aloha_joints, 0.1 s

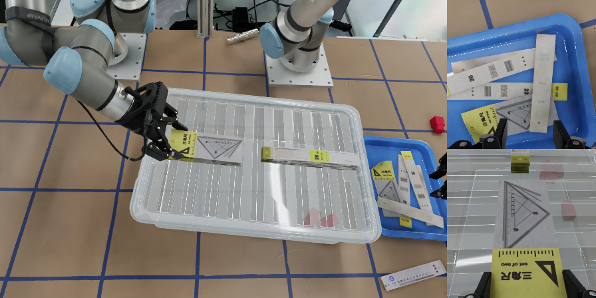R joints 91 -82 116 -131 -48 -81, 500 -52 201, 7 66 -75, 100 -9 1, 74. L joints -56 -113 -91 -66 91 -38, 588 619 149, -2 2 -100, 95 -31 -2, 51. Camera 870 7 830, -49 6 -87, 2 100 6
[-0.975, -1.981, -1.580, -1.154, 1.590, -0.668, 0.58, 1.594, -1.436, 2.030, -2.285, -0.846, -1.412, 0.84]

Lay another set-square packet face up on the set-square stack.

[-0.974, -2.155, -1.536, -1.024, 1.593, -0.631, 0.58, 1.594, -1.429, 2.037, -2.298, -0.846, -1.412, 0.45]
